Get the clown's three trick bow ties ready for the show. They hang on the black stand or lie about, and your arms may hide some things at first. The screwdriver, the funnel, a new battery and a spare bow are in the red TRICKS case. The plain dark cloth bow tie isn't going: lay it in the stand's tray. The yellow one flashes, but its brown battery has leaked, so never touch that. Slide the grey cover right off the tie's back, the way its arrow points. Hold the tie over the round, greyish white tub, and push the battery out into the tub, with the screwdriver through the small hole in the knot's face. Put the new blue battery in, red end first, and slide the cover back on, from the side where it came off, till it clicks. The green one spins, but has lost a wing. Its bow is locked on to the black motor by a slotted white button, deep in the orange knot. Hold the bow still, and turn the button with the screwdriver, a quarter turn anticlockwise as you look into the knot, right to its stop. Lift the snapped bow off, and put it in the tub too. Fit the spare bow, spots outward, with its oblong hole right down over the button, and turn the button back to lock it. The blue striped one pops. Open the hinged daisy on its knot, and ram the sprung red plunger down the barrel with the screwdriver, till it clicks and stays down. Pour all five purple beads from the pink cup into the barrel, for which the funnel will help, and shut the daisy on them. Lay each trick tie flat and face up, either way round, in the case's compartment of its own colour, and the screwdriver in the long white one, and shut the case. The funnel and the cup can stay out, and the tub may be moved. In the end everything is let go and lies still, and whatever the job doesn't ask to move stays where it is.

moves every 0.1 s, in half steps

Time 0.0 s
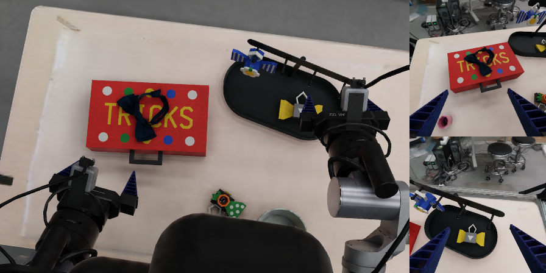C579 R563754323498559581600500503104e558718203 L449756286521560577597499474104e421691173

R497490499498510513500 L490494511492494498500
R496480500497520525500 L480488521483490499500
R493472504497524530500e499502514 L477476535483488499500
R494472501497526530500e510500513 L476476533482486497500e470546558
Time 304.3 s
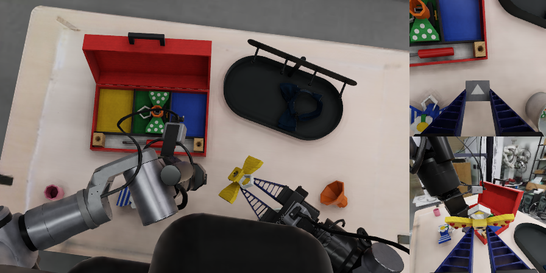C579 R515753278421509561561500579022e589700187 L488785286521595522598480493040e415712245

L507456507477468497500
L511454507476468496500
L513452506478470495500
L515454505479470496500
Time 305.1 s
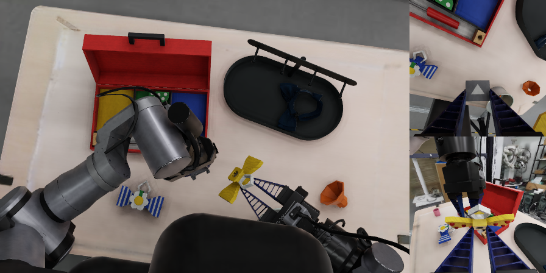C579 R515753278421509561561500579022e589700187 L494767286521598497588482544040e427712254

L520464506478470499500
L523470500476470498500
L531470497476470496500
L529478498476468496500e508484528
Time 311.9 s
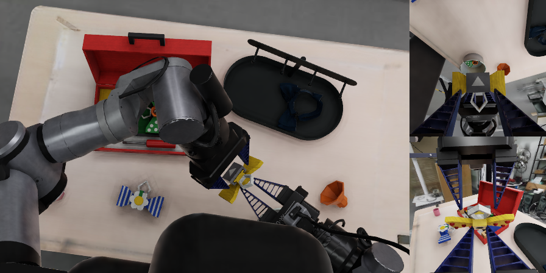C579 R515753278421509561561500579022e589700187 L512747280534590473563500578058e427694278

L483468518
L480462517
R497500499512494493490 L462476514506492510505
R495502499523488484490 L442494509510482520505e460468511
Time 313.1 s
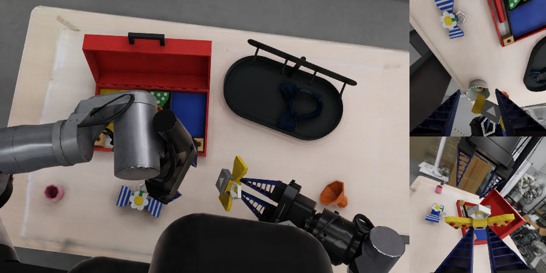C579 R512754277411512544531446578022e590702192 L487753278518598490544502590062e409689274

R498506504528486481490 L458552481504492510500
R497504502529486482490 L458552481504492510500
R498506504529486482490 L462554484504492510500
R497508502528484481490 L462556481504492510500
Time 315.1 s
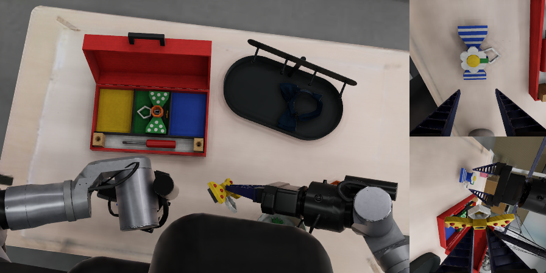C579 R508765275410541512457412480022e590705208 L472790268501600500527500596062e406703256

R502516503528480485490 L493502500
R502518503528480485490 L496502500
R502518503527480486490
R501520502527480486490
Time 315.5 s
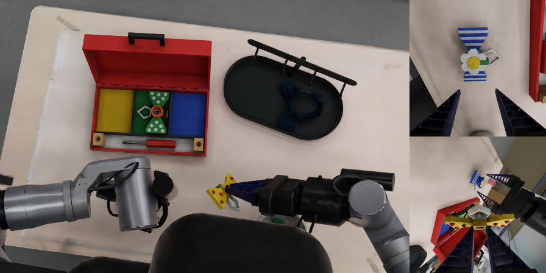C579 R508769275413549508453424456022e590705211 L471790268501600500527500596062e406703256

R502520503528478485490
R502520503527478486490
R502520503527478486490
R502522503527478486490
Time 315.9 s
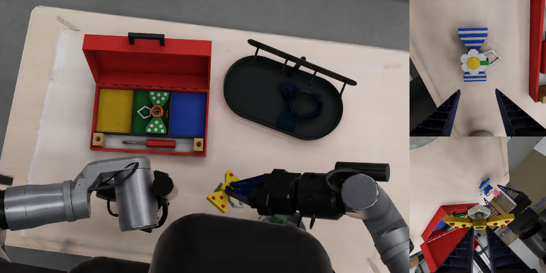C579 R509773275417555505454437437022e590706214 L471790268501600500527500596062e406703256

R502522503527478486490
R503522505527478486490
R503524505525478487490
R504524507525476487490e488506515
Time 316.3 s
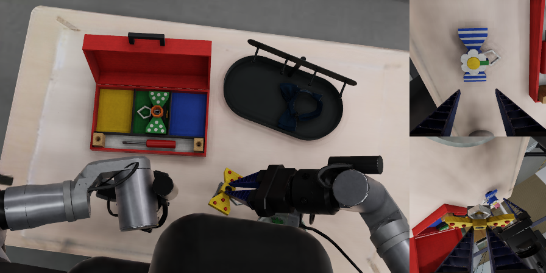C579 R509778275423563502463458417022e589706218 L471790268501600500527500596062e406703256

R506526506526476484490
R505524509525478487490
R504524507525476487490
R506526506524476485490
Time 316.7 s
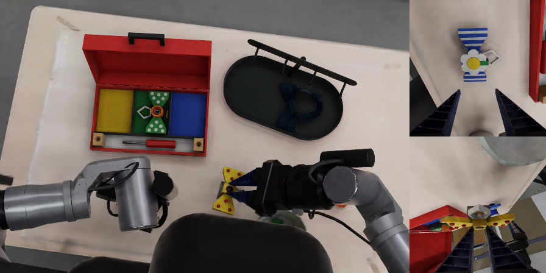C579 R510784276429571501476478406022e587707221 L471790268501600500527500596062e406703256

R506524506522478486490
R504524507522480489490
R504526507520482490490
R506526506517484490490
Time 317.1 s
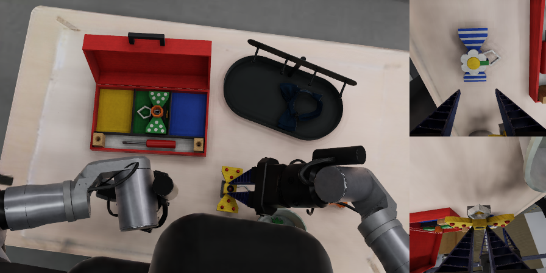C579 R511789277435576502489494401022e586707223 L471790268501600500527500596062e406703256

R503526505512488493490
R500524504507494496490
R502522503
R504518502503498498490
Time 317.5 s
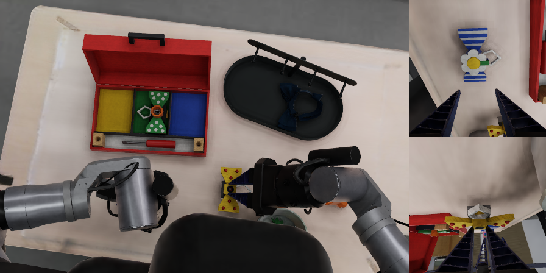C579 R511793277437577503494498400022e585708224 L471790268501600500527500596062e406703256

R502514503
R502510503
R502510503502498499490
R502512503
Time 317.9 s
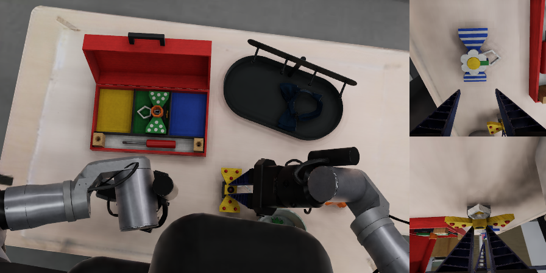C579 R511796277437578503495500400022e583709225 L471790268501600500527500596062e406703256

R500510504502498499490
R500506504
R500502504
R502500503
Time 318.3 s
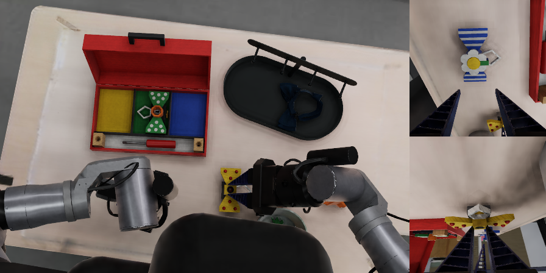C579 R511797277438578503496500400022e583709225 L471790268501600500527500596062e406703255

R502500503
R502500503
R502500503
R502500503
R502500503
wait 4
L496516498
L494530494
L493532493
L497524495
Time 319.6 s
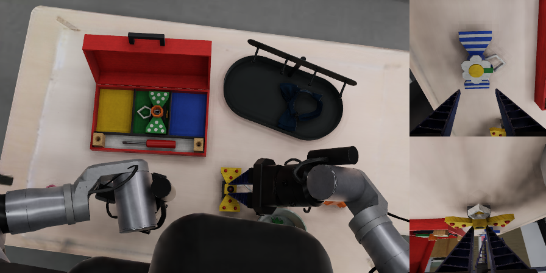C579 R511797277438578503496500400022e583709225 L469796268500600500527500596062e406704254

L499518498
L502516499
L502514499
L502512499
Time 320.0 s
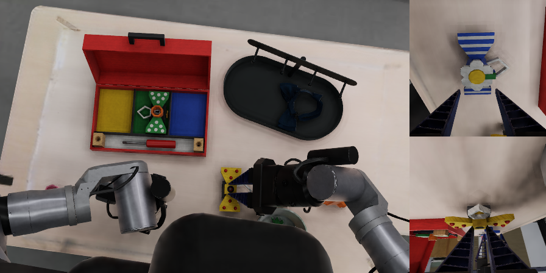C579 R511797277438578503496500400022e583709225 L469799268500600500527500596062e407705253

L502510499
L502510499
L502510499
L504506500
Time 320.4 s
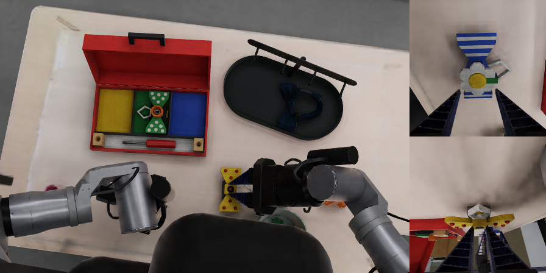C579 R511797277438578503496500400022e583709225 L469801267500600500527500596062e407705253

L504502500
hold
L503500501500500500460
L503500501500500500460
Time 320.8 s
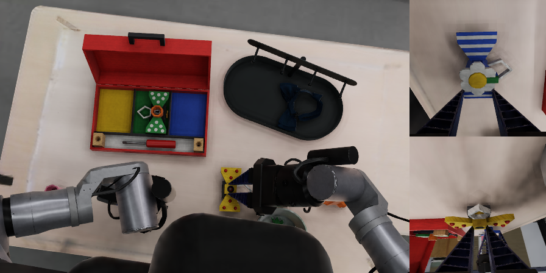C579 R511797277438578503496500400022e583709225 L469801267500600500527500596049e408705253

L501500502500500500460
L500500500500500500460
L500500500500500500460
L501500502500500500460
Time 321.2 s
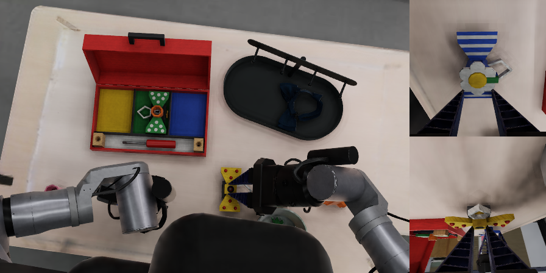C579 R511797277438578503496500400022e583709225 L469801267500600500527500596048e408705253

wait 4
R500500500500500500514
R500500500500500500509
R500500500502500499507
hold
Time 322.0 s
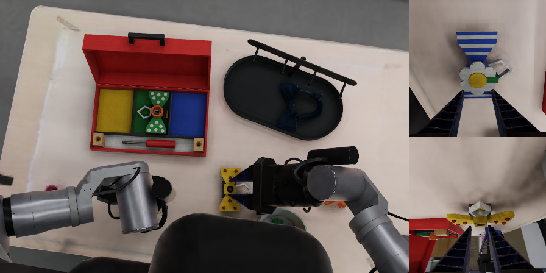C579 R512797278438578503496501400031e583709225 L469801267500600500527500596048e408705253

hold
R500502496
R510476496 L502458503500504500490
R520450497 L502416508500506500490
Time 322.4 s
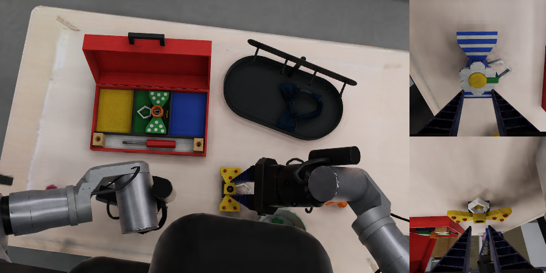C579 R513793277438578503496501400031e585707225 L469796267499600499529501596048e407704255

R537450499501492502500 L512414528502518499490
R547462497501486502500 L514432538502528499490
R560474498500484500500 L515440547503532501490e511482538
R563476499500482500500 L513442548504534502490e514482538
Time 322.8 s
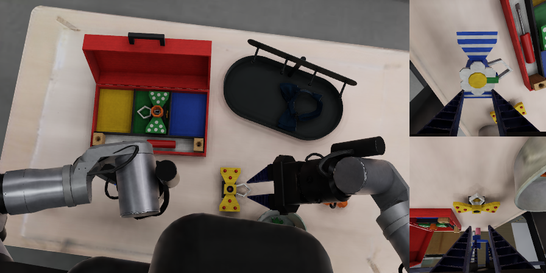C579 R523786276437578497506501400031e592703225 L470782274498600500548501588048e407699262

R568480500499482498500 L518444548503536501490
R568480500500482500500 L516444549503536501490
R568480500500482500500 L514454550504534502490
R567480499499482498500 L513462548504534502490
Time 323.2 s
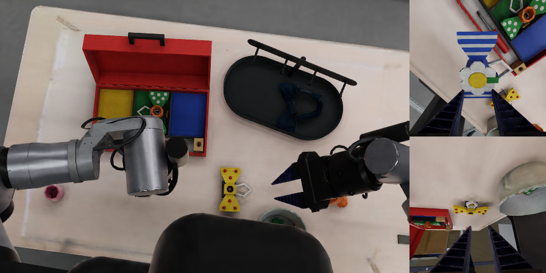C579 R535783275438578489519501402031e595699229 L473773282497600502567501574048e410694270

R566480500500482500500 L512474547503534501490
R566480500500480500500 L513484548503534501490
R540488501500490500500 L515496547504534502490
R512494504e497502499 L515506544503534501490
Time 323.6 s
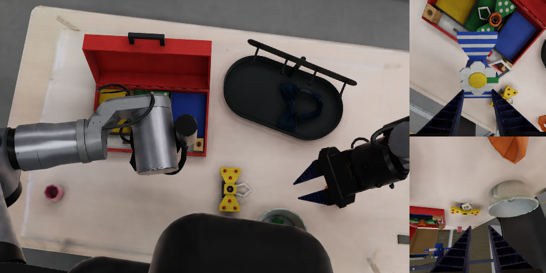C579 R547779275440578482530501405031e597695233 L476770293497600505586500551048e415690277

L512520542503536501490
L511528545504534502490
L513538544504534502490
L512546547503534501490
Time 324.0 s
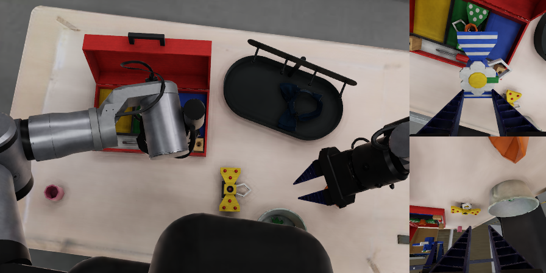C579 R547779275440578482530501405031e597696233 L479777301498600508596500526048e420689279

L508546540501530502490
L506540534501524502490
L507532526503520501490
L502518515502510499490
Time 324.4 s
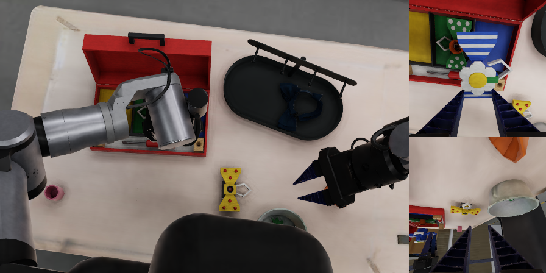C579 R547779275440578482530501405031e597696233 L480784308499600509600500510048e425691280

L504512514500508500490
L507514515500512500490
L507516512502510499490
L504514510500508500490
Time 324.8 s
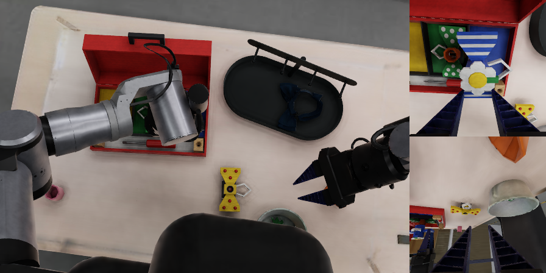C579 R547779275440578482530501405031e597696233 L481787310499600510600500502048e427691281

L502510508500508500490
L502506508
L504506507500504500490
L506508506500506500490
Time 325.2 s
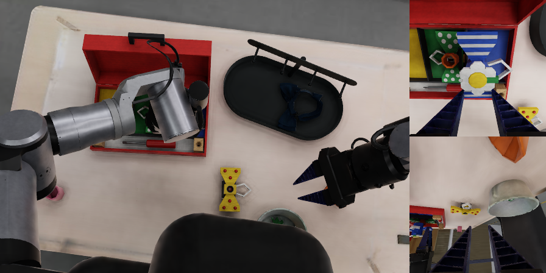C579 R547779275440578482530501405031e597696233 L481789312500600510600501498048e429691281

L506508506502506499490
L502506503
hold
hold
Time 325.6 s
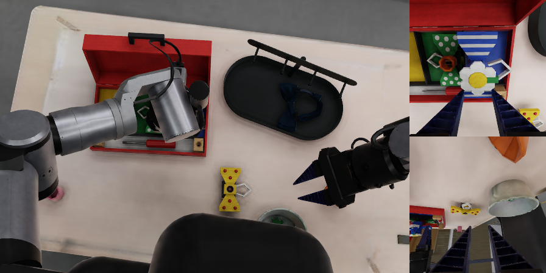C579 R547779275440578482530501405031e597696233 L482790313500599511600500496048e430692281

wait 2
L503504501
L504508502497500499490
L504510502
L502508503497498499490
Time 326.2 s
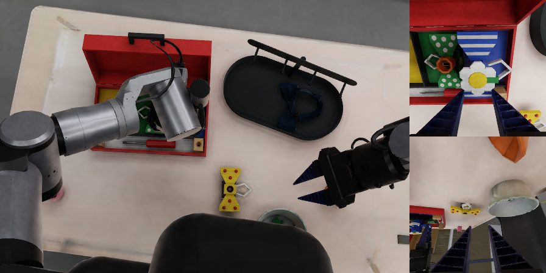C579 R547779275440578482530501405031e597696233 L482792313500600509600500496048e431692280

L504506502
L504506502496498498490
L504508502495498499490
L502508503495498499490
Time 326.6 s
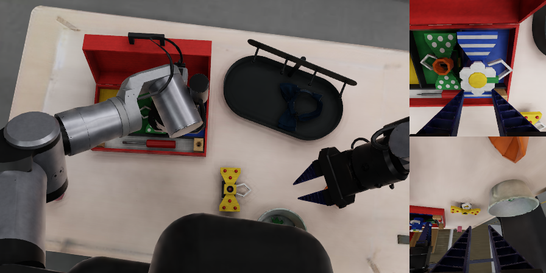C579 R547779275440578482530501405031e597696233 L482794313500600507600500496048e433693280

L501508502495498499490
L501508502495498499490
L502508503496498500490
L502508503496498500490
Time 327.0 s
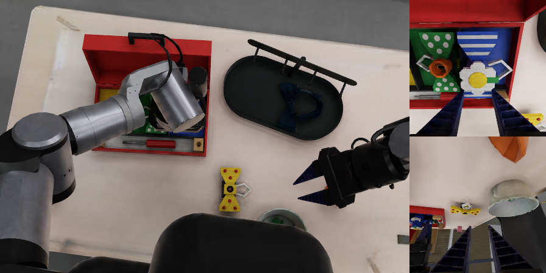C579 R547779275440578482530501405031e597696233 L482796313500600502600500496048e436693280

L503508501495500499490
L501508502495498499490
L502508503
L502508503
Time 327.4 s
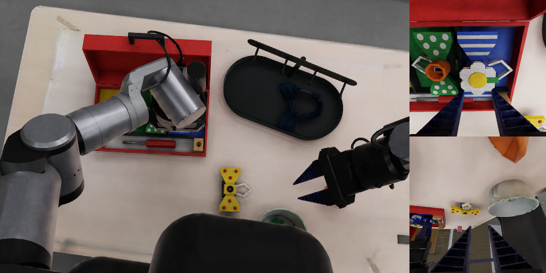C579 R547779275440578482530501405031e597696233 L482798313501600500600499497048e439694280

L503508501
L503506501
hold
hold
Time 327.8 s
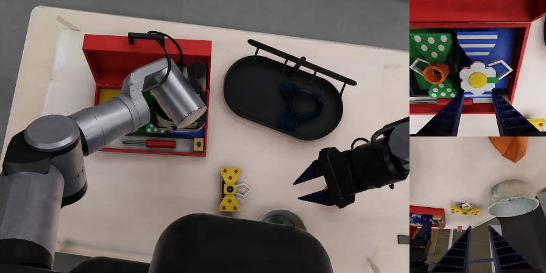C579 R547779275440578482530501405031e597696233 L482799313501600500600499497048e440694279

hold
hold
L502498499500500500514
L502498499500500500507
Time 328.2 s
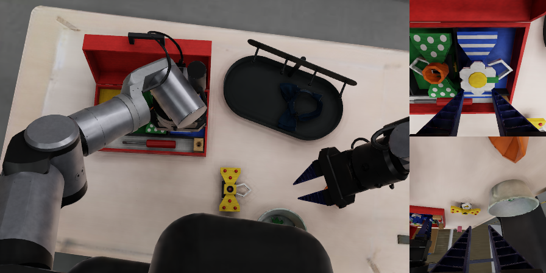C579 R547779275440578482530501405031e597696233 L483799313501600500600499497052e440694279

L500500500500500500505
hold
hold
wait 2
L500486500
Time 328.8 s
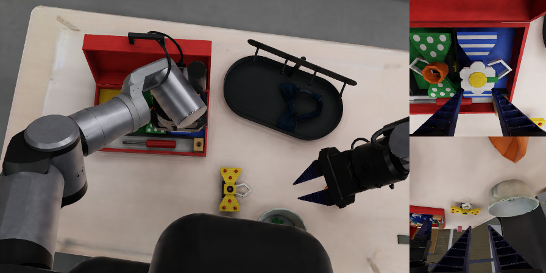C579 R547779275440578482530501405031e597696233 L483799313501600499600499497055e439694280

L500474500
L503454486
L507440473504502500500
L528458457512504500500
